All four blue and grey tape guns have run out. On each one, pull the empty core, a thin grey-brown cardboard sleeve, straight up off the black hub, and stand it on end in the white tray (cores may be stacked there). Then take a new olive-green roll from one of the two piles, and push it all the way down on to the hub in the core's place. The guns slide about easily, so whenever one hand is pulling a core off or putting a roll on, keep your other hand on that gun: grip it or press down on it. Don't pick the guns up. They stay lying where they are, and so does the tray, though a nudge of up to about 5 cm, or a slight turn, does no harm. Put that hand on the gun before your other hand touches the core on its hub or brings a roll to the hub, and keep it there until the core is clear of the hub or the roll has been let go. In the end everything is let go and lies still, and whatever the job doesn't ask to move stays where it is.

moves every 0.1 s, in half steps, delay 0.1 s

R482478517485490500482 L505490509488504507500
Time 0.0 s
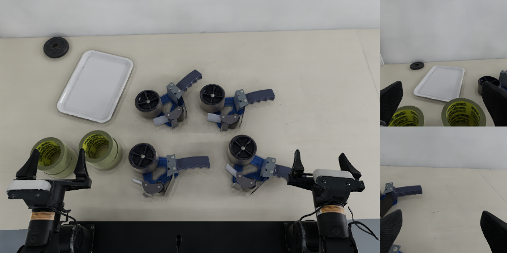C568 R580668297513530595599493488100 L422658298496511599600507503100

R464456536471482501482 L509482518474508513500
R436438565463470502472 L518472537460516521500
R417434586461462502480 L526468551451522527500
R398460591463456502476 L533474568450530530500
R387482590465454501484 L537482577449534528500
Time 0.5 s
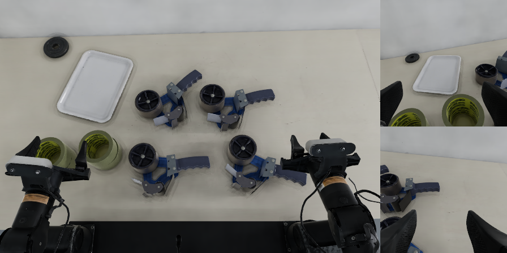C568 R567659310494553585599494511055 L426653305503537593597520489100

R372514571472454503484 L550508586454542523500
R360534558476456504491 L562528591456550514500
R358546548481458505488 L570552593462554506500
R356544551483460507491 L576566591467556501500
R354542551485460506487 L578572591471556499500
